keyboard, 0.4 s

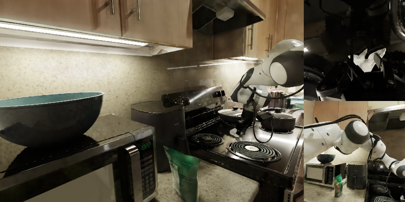R 551 375 935, -14 96 26, -86 1 -50, 57. Camera 395, -1 15 99, 100 5 0

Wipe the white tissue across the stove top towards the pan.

> d4 r43 s8 z32
